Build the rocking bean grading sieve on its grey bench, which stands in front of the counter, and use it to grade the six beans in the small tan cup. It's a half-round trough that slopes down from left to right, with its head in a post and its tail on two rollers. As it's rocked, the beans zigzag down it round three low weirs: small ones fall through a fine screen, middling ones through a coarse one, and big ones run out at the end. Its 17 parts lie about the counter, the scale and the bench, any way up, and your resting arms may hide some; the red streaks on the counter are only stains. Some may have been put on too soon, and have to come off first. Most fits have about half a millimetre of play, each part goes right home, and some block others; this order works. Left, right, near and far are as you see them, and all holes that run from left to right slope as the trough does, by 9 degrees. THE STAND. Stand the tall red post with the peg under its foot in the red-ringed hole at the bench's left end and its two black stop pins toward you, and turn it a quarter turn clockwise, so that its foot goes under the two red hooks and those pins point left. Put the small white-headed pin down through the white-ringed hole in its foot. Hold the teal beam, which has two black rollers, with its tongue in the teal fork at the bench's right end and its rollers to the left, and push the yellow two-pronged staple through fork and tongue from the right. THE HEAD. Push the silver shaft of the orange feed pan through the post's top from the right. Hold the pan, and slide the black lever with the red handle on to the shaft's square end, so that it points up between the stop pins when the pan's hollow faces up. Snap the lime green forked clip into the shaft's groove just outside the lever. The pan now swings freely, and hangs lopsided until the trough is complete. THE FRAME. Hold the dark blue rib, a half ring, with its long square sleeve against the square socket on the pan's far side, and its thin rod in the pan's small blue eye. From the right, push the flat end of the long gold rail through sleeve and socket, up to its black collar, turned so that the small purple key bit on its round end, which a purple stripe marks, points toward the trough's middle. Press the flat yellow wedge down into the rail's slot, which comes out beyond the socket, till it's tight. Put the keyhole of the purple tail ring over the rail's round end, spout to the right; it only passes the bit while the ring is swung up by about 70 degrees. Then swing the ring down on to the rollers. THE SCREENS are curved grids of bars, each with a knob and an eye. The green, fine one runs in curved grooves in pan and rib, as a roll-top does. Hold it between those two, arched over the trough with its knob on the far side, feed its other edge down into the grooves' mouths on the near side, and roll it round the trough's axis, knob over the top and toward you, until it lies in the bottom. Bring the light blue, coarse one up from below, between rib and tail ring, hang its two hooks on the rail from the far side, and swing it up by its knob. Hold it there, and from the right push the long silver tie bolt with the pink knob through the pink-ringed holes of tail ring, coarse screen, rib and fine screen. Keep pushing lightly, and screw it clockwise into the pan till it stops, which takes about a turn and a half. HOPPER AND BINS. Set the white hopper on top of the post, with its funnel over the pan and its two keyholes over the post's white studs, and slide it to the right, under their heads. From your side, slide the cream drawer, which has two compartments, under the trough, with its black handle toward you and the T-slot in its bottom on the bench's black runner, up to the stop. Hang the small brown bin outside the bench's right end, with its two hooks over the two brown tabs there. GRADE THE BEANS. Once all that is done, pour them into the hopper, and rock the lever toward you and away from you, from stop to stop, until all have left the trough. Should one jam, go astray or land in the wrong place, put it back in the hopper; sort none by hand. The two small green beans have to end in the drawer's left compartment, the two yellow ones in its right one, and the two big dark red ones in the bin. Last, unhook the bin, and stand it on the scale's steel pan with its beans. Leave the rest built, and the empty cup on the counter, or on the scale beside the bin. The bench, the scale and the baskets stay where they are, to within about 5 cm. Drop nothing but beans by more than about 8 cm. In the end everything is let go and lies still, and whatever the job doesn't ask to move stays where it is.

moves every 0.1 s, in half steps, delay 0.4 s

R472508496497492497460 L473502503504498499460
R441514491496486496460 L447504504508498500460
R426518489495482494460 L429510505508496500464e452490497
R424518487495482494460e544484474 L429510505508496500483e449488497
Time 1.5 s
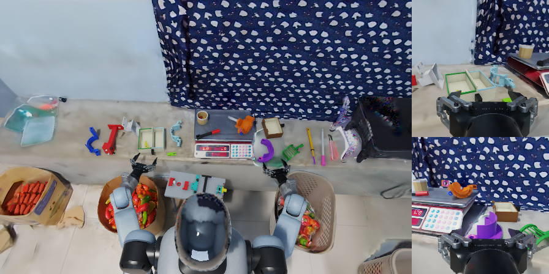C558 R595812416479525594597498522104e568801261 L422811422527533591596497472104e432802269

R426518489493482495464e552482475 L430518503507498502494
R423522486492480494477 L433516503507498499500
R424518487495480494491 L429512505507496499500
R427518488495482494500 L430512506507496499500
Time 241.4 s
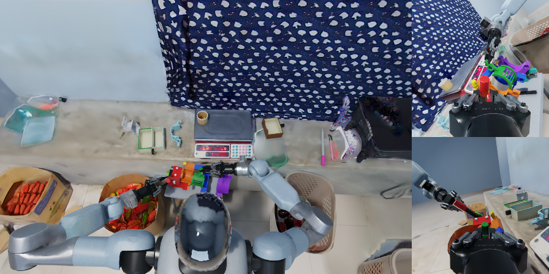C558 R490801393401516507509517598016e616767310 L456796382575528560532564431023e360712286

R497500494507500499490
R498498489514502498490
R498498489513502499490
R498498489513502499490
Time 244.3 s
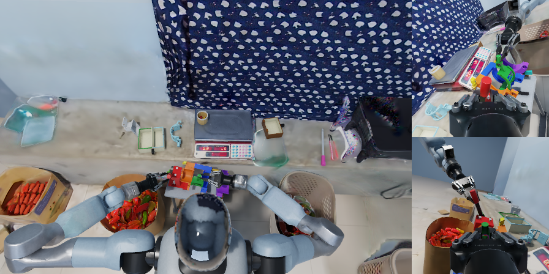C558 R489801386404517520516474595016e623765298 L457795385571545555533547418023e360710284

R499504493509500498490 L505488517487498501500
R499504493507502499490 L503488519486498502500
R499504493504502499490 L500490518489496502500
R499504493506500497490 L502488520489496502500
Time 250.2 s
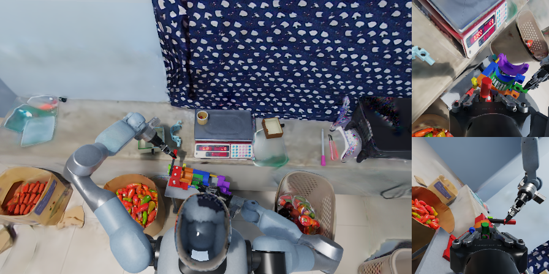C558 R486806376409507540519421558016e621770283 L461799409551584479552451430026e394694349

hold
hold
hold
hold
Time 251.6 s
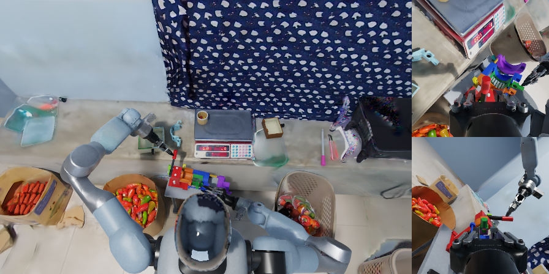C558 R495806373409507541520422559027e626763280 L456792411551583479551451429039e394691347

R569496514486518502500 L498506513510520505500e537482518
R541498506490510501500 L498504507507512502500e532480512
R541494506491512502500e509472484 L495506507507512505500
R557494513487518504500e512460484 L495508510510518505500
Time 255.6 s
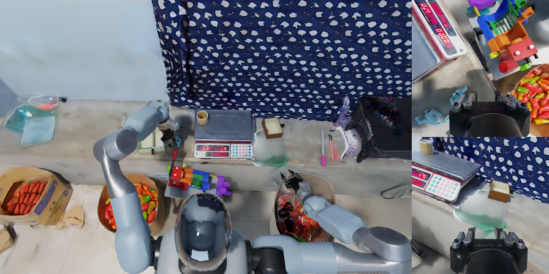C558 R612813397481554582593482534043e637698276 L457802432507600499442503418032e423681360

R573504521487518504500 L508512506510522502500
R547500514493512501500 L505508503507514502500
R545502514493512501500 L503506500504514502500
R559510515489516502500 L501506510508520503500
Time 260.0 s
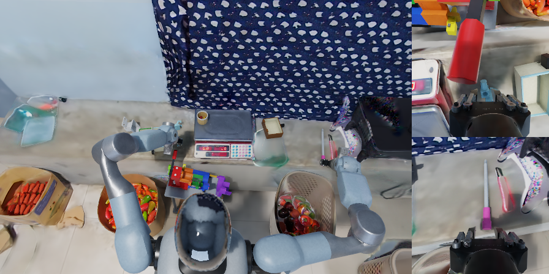C558 R675828412509585552598501481043e637723296 L464819446510590542401503517032e420687361

R506514500 L503510506
R505514503e495492518 L503508506
R504516504e495492521 L503510506e496514504
R507512505 L503512506e494516503
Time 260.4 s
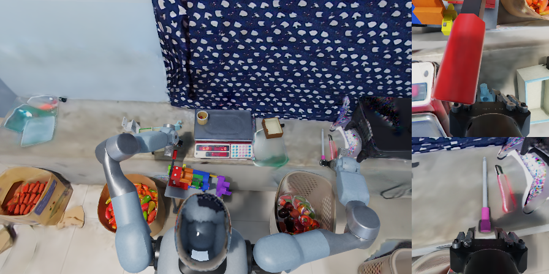C558 R677831413510585552598501480043e636725299 L464824446510590542401503517032e421690363

R507510505 L501510504
R504508502 L500504503
R503506497 L501500504
R502502496500500500460 L501498504501500499468
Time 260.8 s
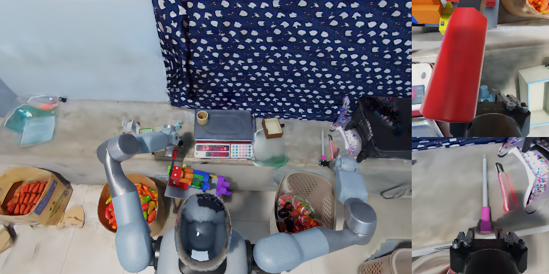C558 R677834414510585552598501480043e636724302 L464826447510590542401503517032e421693363

R502502496500500500460 L501498504501500499468
R502504496499500501469 L500498503500500500479
R500504497499500501476 L501498501500500500483
R500502497500500500476 L501498501500500500483
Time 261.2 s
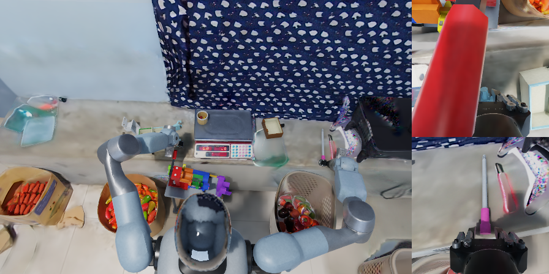C558 R678835415510585552598501480037e635725304 L464827447510590542401503517027e421694364

R500502497500500500476 L501498501500500500483
hold
hold
hold
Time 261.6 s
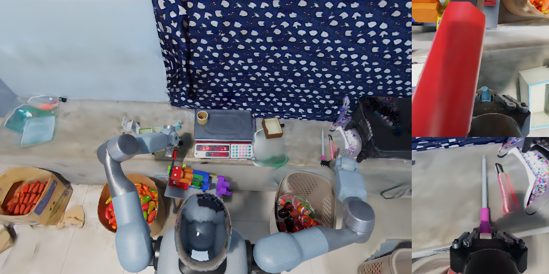C558 R678835415509585552598502480024e635725304 L464827447510590542401503517018e421694364

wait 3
R496470496499498499490 L500468500
R495438494500498497490 L500434500
R475436490512488492490 L496418493501498501490
R451454487519476485490 L488426481
R453480486512480492490 L493456480499498501490e476474479
R452490492510484493490 L486462472498496504490
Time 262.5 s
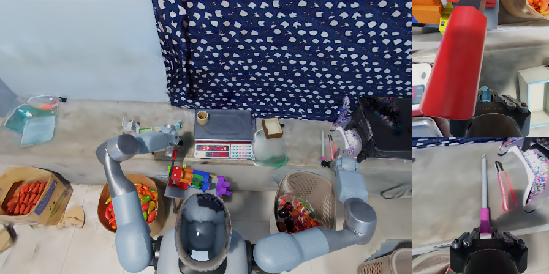C558 R678831412510586550598500480024e636723299 L464821447510591541401503517018e420691362

R460492488513482488490 L485456460498494504490
R456500475513480488490 L481444455498494507490
R468498488509488495490 L486466472
R469496490509488495490 L486470469500496503490e479480476
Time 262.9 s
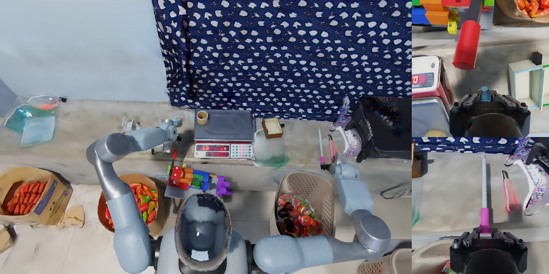C558 R671825409510580559599493493024e639719287 L461810444506591541401500514018e416682357

R465492488512482489490 L476462455498492504490
R459502475511480488490 L479450449498494504490
R469498490509488495490 L490470471
R469496490509488495490 L484482464497496500490
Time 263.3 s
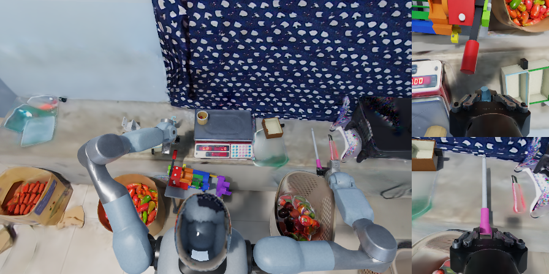C558 R666826405509576565599487502024e639718281 L459802438502591541401497511018e413676353

R467492487513484488490 L475480442496492498490
R459500475513482488490 L474474435496492496490
R455502476512480489490 L478486431495492491490e436500450
R457500476512480489490 L477498429495492488490e426514448
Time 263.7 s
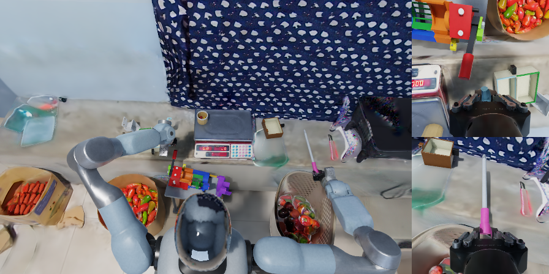C558 R660827402506571570597480512024e639716275 L455795430498592540400495507018e408671346

R457498476512480489490 L481506425495492486490
R457498476513482488490 L483512427495492483490
R457498479515482489490 L481522428495494480490
R455500476513480491490 L484526428495494480490
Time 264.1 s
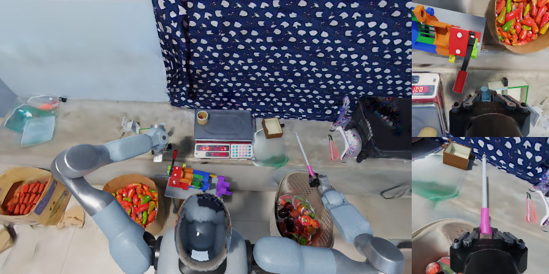C558 R652827396502564577592468524024e639715269 L449792416500593536400500500018e397670336

R475498487507488493490 L493516456498496489490
R475498487507490493490 L497518457498496486490e450544456
R467492487513484491490 L494524446498494480490e431568435
R458500474512482489490 L490536429494494476490
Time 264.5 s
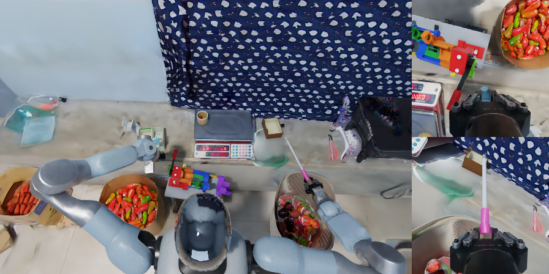C558 R645827392497558582585459532024e639713267 L445795404509593534401512495018e384674326

R477498486507490493490 L498522456495498486490
R472498487509488495490 L501520459497496484490
R465494485513482491490 L503526446497494479490
R460502474512482489490 L503538428494492476490
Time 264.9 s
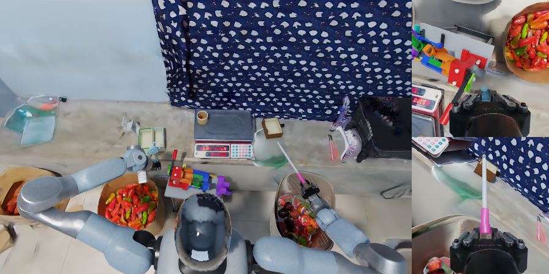C558 R639827388492553584579451538024e638713266 L443799394519592533403523491017e373685314

R460500477512482489490 L509532433496494474490e464730355
R455500476512480489490 L519530434496494471490e500762344
R459500478512480489490 L524526443497492470490
R460500477512482489490 L522524443497492473490
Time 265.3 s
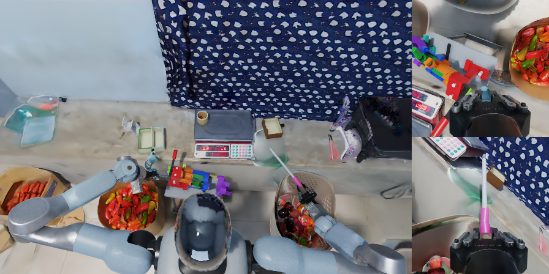C558 R633828384487548587570443542024e639712266 L442805384529590532407535487017e364702299

R460500477512482489490 L523528439496492474490e525530411
R460502477512482489490 L526528439496494474490e517496426
R463500477512482489490 L526532436494496478490
R463502477512480489490 L535532437493494477490
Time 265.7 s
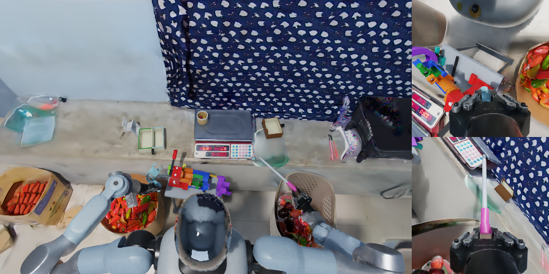C558 R623828378478542588557432547024e639713268 L444812369546584530417552481017e364741270

R463502477512480489490 L540528440493494474490e514486450
R463502477512482489490 L548526443493496474490e502468469
R463502477512482489490 L546532443493496477490
R463502477512482489490 L550530445494496476490
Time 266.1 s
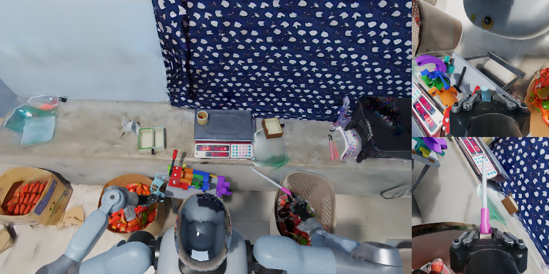C558 R615828373470538588545425548024e639714271 L449817359557577530427564477017e369745256

R481500488507490493490 L532518466497498484490e488468505
R478500487507490493490 L537514475498498486490e470454532
R468498483512484489490 L552520465498502483490
R460502477512480489490 L565524453496500477490
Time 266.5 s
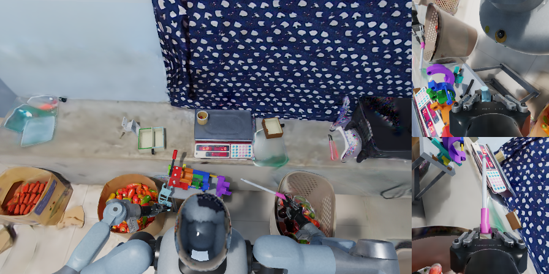C558 R607829368461533586531417547024e639716274 L458822348569566530440575473017e371744249

R479500489506490495490 L567516472500500476490e487506539
R496498501 L572512481500502476490e483512550
R500494506 L569516478501506480490
R498494504 L574512487503504479490
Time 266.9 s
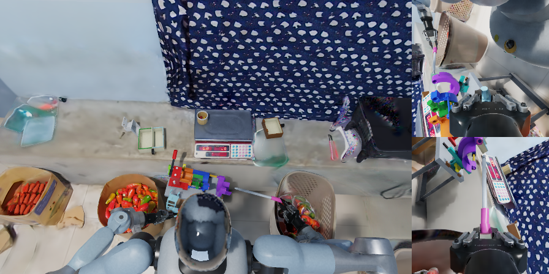C558 R601829363454531583520412544024e639718276 L467825342576557530450582471017e370741250

R498494504 L575506497504502480490
R498494504 L575504503504502480490
R498496504 L547500501502502487490e541558480
R500496503 L542500502503502489490e545556478
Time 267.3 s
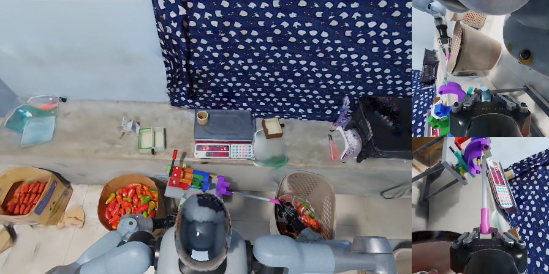C558 R599830362453531582518412543024e639719277 L481828338585544529463589473017e371748255

L548500505505502488490
L552500504502502487490
L541502504502502490490
L534500502502502490490e543540485
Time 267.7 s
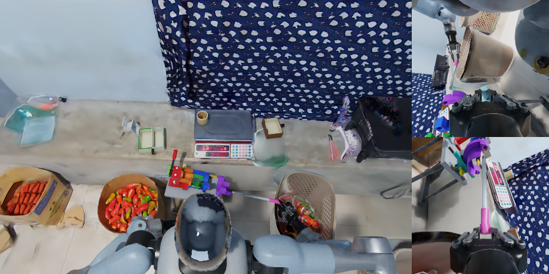C558 R599829362452530583518412543024e639719277 L493829337590534528472593476017e379762252

L521498503502500493490
L514498512
L511498515
L512496513
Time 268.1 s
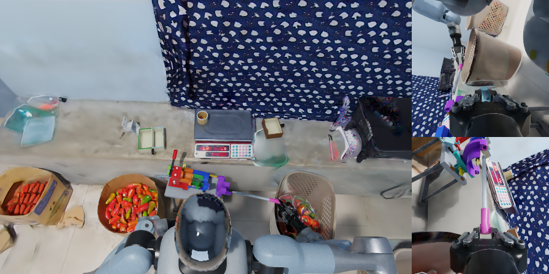C558 R599829362453530583518412543024e639719277 L502830338593527527479595478017e386771250

L512496513500502497490
L512496513
L511496515
L509496510
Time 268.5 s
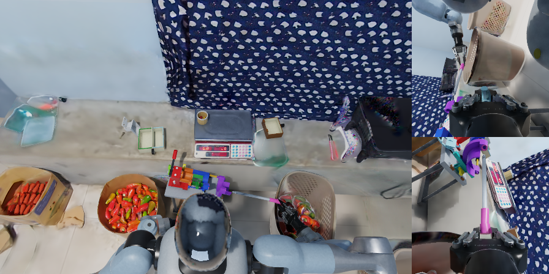C558 R599829362453530583518411543024e639719277 L504830340593525527480596479017e390775250

L505496506
L504496502
L504496499
L504496499
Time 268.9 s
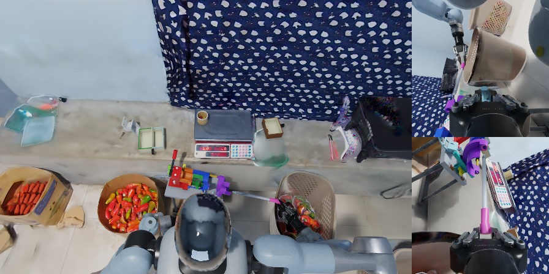C558 R599829362453530583518411543024e639719277 L505830342593525526481596479017e393778251

L503496500
L503496500
L503496500
L503498500
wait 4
L505498520513502496490
L509496540526504493490
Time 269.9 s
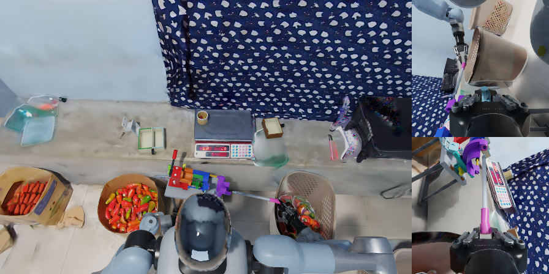C558 R599829362453530583518411543024e639719277 L506830343593524526481596479017e394779251

L510500553519498497490
L504504531
L501500510
hold
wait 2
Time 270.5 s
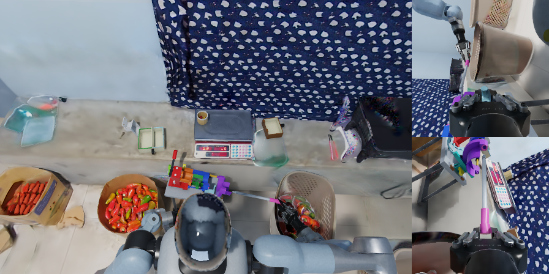C558 R599829362453530583518411543024e639719277 L508829349594518528484598491017e397783253

hold
L493502474496500501490
L489502446493498501490
L484500431491498502490
L481496428491498502490
L465488440493498501490
L455482444e449430479
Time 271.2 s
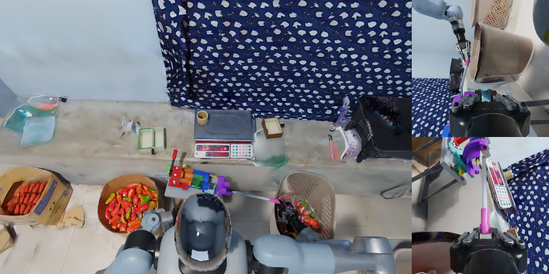C558 R599829362453530583518411543024e639719277 L507829345594519529483598488017e396780251

L461486462497500500490e454442493
L449472476
L427454490
L412448498e420392531
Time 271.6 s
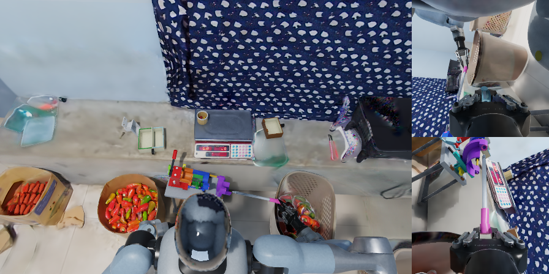C558 R599829362453530583518411543024e639719277 L502828334593521529483597484017e391771243

L413446502e415378549
L415446501
L415446501
L450470499e467420532
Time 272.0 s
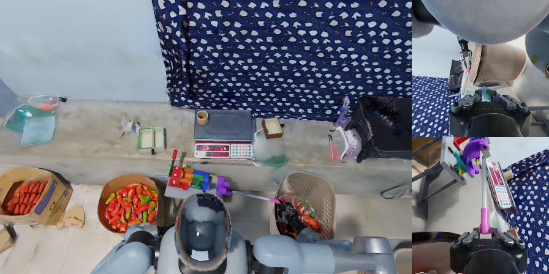C558 R599829362453530583518411543024e639719277 L489821330593521529484597482017e380756244

L485494498e480460529
L502500493
hold
hold
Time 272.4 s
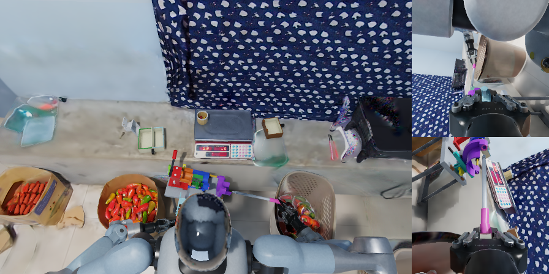C558 R599829362453530583518411543024e639719277 L472810332593521529484597483017e368736250

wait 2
L499500499499500501490e500496500
L493502498e497492500
L489504497500500506490e497486503
L480510496500500508490e497480503
L476508494500502508490e494476505
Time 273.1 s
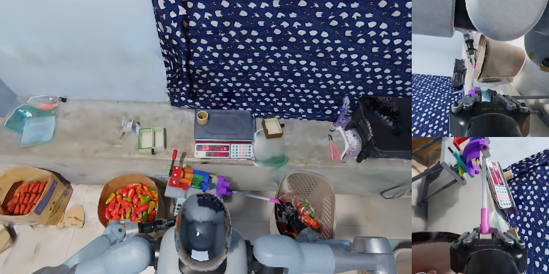C558 R599829362453530583518411543024e639719277 L471809331593522529483597482017e366732254

L473510494500502508490e494472508
L469514493499502511490e494468511
L465516491498504513490e492464512
L464514490498506513490e492460518
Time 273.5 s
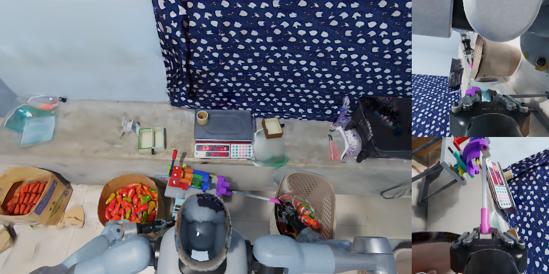C558 R599829362453530583518411543024e639719277 L469810330593525528479596482017e366729254

L464514490499506514490e492458521
L467514490499506514490e493458525
L471512488499510514490e493460531
L475510487499512511490e492462536
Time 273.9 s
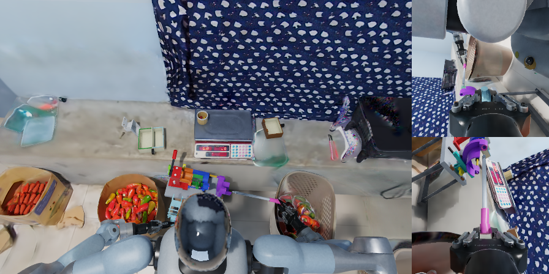C558 R599829362453530583518411543024e639719277 L463812329591532526472594482017e364722257

L481510490501512510490e492466542
L486512488500512508490e493472544
L495510488500514508490e493478546
L503508489500514506490e495484548
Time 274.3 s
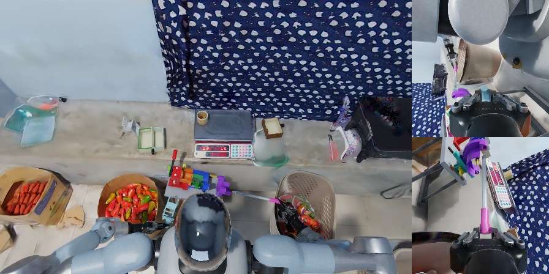C558 R599829362453530583518411543024e639719277 L457815327589541520462591484017e362714262

L512506489500514503490e494492551
L521506487500516500490e494500551
L529504487500514497490e496510549
L537504488500512494490e498516545
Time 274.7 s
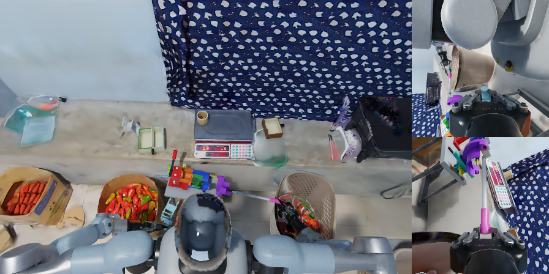C558 R599829362453530583518411543024e639719277 L456816325588546512456589488017e361709271

L542502487500512492490e498524540
L545500487501510489490e498530534
L544500490501506489490e498534528
L547498490499504487490e500536521
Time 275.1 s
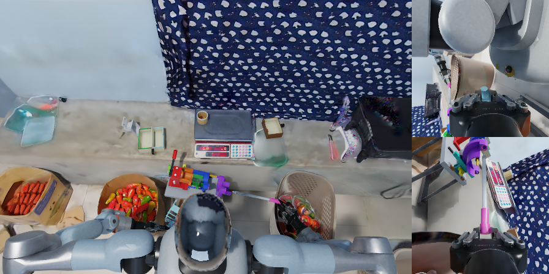C558 R599829362453530583518411543024e639719277 L461817323589545503455589493017e360710281

L549494491501502486490e501540513
L547494495501500486490e501540504
L543494497499496487490e502542493
L537494499499494487490e502542482
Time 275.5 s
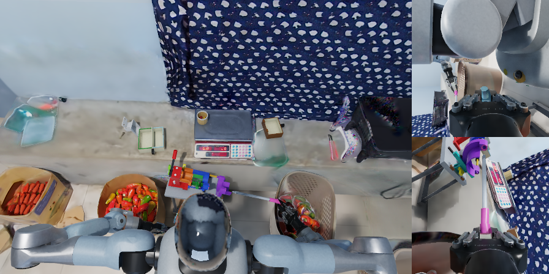C558 R599829362453530583518411543024e639719277 L471817320593537498463593496017e360716287

L528494499501492489490e501538475
L524494503499490490490e503532470
L518496505499488490490e503528468
L512496508499486493490e505524466
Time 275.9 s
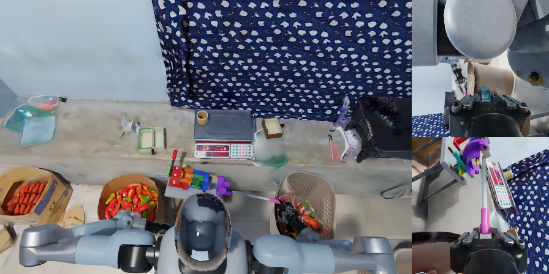C558 R599829362453530583518411543024e639719277 L480815320596528499472596496017e360724288

L504500507499486496490e505518463
L500500508499486496490e503514462
L494500508499486496490e505510463
L488504508500486497490e505506463
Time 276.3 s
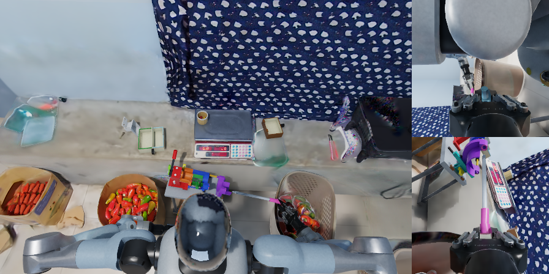C558 R599829362453530583518411543024e639719277 L485813320598520506480598495017e361731282

L484506509500488500490e505502463
L483508508499488501490e505498466
L481508506500490503490e503496470
L483508505500490503490e503494473
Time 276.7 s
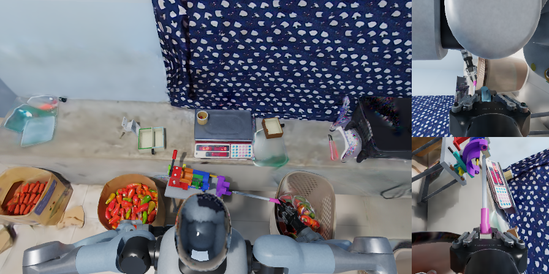C558 R599829362453530583518411543024e639719277 L484813322597517515484598492017e362733275

L481506506500492503490e503494479
L484504503499494501490e502494482
L489504502e502496487
L493504501e502498493
